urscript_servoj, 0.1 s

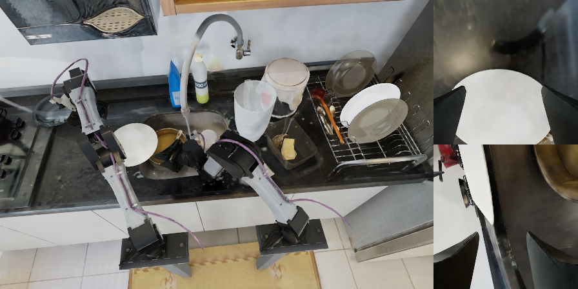R joints 46 142 66 58 -12 87, 346 227 178, 50 82 -30, -16 -25 -96, 54. L joints 22 152 156 -79 -19 -48, 479 464 268, 9 40 -91, 96 -28 -2, 86. Camera -164 17 1087, 52 -2 -85, -9 -100 -3
servoj([0.7945, 2.4709, 1.1595, 1.0046, -0.2143, 1.5112]) # right
rq_move(96) # right
servoj([0.3909, 2.6513, 2.7228, -1.3829, -0.3385, -0.8410]) # left
rq_move(3) # left

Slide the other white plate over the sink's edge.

rq_move(95) # right
servoj([0.3912, 2.6215, 2.6919, -1.3652, -0.3457, -0.8500]) # left
rq_move(0) # left
